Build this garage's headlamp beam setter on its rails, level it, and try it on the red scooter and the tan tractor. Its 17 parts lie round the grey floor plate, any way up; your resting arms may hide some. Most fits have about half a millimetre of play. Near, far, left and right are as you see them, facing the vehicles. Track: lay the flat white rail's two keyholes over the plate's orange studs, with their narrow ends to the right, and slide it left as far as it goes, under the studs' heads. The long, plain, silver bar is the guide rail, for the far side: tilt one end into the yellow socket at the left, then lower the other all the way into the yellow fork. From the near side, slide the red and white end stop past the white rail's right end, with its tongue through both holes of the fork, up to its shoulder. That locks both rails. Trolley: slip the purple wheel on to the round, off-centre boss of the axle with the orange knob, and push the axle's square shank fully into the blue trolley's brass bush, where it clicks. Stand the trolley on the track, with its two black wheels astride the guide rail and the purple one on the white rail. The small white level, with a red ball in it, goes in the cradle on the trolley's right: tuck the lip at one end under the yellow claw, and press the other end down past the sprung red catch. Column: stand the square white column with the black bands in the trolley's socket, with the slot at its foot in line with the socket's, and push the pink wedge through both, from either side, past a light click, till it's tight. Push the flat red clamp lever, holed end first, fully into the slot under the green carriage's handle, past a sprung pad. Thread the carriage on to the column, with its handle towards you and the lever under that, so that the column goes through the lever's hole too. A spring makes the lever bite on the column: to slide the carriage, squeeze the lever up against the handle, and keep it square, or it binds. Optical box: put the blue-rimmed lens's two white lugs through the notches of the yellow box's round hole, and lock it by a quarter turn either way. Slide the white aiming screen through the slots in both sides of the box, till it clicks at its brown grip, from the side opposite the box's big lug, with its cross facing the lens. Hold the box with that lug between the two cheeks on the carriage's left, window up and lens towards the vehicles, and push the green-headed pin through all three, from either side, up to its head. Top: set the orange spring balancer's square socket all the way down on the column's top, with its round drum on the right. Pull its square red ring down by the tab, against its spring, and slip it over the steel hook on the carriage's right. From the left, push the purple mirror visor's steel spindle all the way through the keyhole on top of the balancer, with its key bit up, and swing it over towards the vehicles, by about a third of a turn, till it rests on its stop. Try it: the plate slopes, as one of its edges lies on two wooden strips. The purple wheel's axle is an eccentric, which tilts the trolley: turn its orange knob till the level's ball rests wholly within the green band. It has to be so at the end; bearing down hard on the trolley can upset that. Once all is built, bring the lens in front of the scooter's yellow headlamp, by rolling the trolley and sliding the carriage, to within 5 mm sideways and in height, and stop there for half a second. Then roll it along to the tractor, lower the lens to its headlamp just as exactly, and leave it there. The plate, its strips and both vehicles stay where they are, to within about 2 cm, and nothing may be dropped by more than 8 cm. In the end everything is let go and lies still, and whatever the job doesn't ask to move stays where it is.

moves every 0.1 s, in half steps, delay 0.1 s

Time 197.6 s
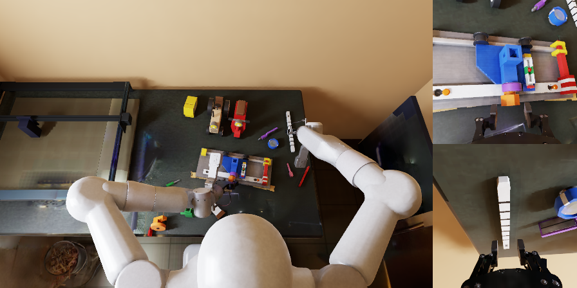C565 R587785403499587550400500498028e611686306 L516784345538576553592466483041e420699305

hold
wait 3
R501518510
R500534518
R498540516
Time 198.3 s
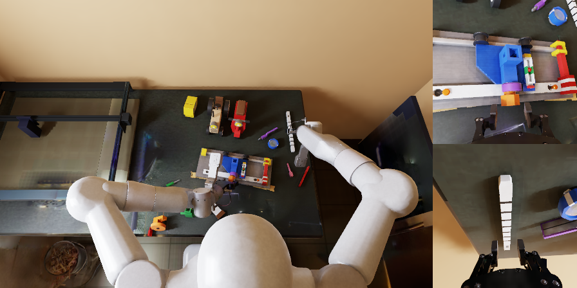C565 R587787405499587550400500498028e610687307 L516784345538576553592466483041e420699305

R499534512
R499518508
R499514506
R499514508
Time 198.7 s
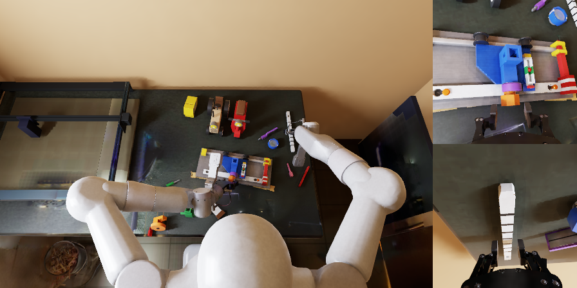C565 R587793407499587550400500498028e606691310 L516784345538576553592466483041e420699305

R499516508
R499514508
R499512506
R499512506
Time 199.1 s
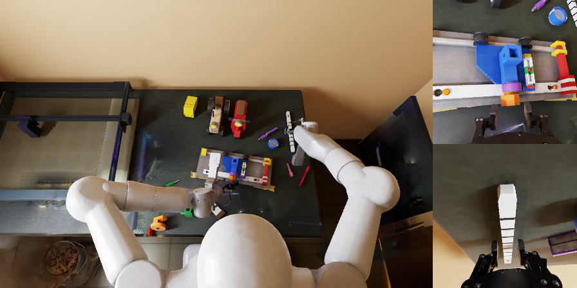C565 R587795409499587550400500498028e603694311 L516784345538576553592466483041e420699305

R500510504
R500508502
R500506500500500500472
R500504500500500500472
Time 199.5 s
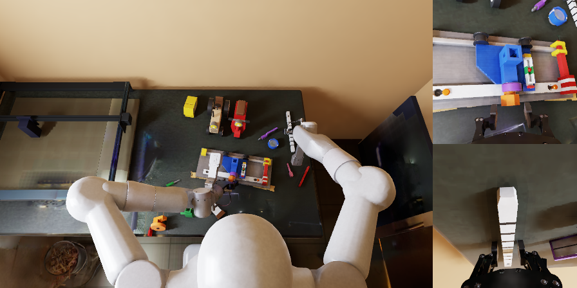C565 R587797410499587550400500498023e602695311 L516784345538576553592466483041e420699305

R500502500502500500483
R500502500502500500488
R500502498500500500487
R502502498500500500487
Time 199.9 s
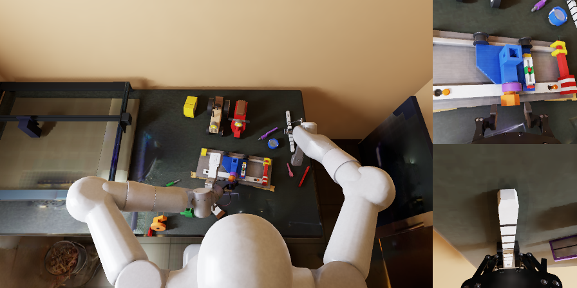C565 R587797410499586550400500498014e602695311 L516784345538576553592466483041e420699305

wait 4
R502466498
R500432498
R499438508
R499466512
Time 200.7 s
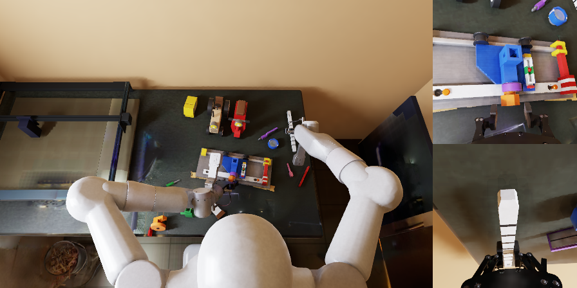C565 R587791409500587550400501498014e604691310 L516784345538576553592466483041e420699305

R496490504
R496494504
R498494504
R497494506
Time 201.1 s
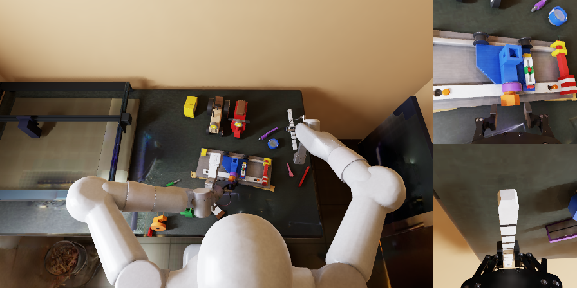C565 R587790409499587550400501497014e605690310 L516784345538576553592466483041e420699305

R497494506
R498494504
R496494504
R496494504
R496494504
R496494504
R496494504
R482486494493510509490
R469478485484520519490
R461470482482522522490
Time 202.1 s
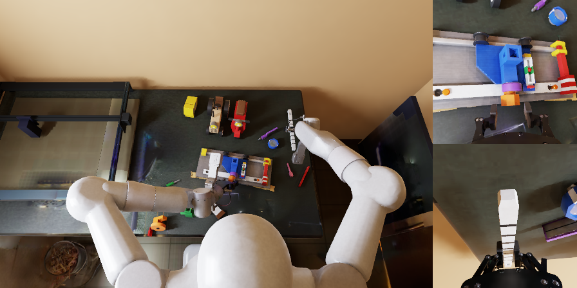C565 R585789407498589546400496503014e605690310 L516784345538576553592466483041e420699305

R459468482482522522490
R456466478482522522490
R454464478484522523490
R450462475484522525490
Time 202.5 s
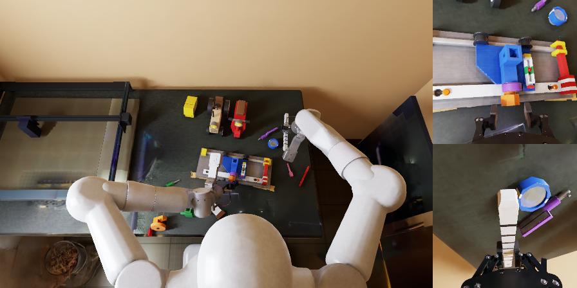C565 R577783402490594534404482521014e605688310 L516784345538576553592466483041e420699305

R452462471482524522490
R450460471482522522490
R447458471484522523490
R448458471484524523490
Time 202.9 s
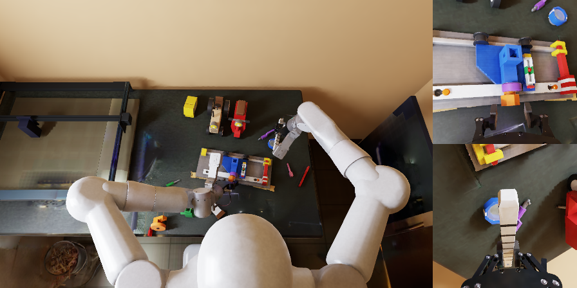C565 R567776395479595523413471540014e606686310 L516784345538576553592466483041e420699305

R447458469482522522490
R447458469482522522490
R447458469482522522490
R469474483491514513490
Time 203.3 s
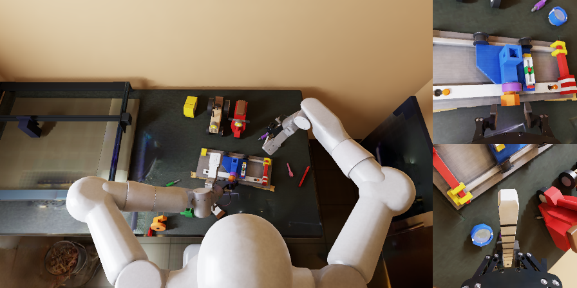C565 R555769388467593515427465559014e608685308 L516784345538576553592466483041e420699305

R469474483491514513490e513506491
R454466472484520519490
R445464465482522524490
R449468465482522522490
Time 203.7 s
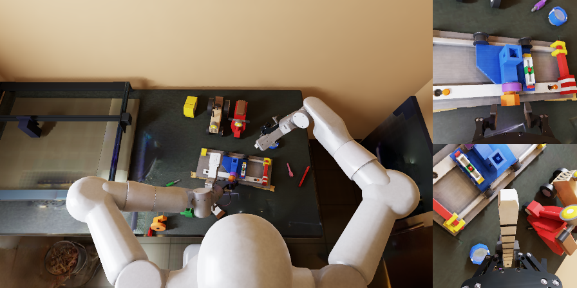C565 R547762383457590511440463571014e611685307 L516784345538576553592466483041e420699305

R451470467482524522490
R451470467482522522490
R455472468480522522490
R457474470480524524490
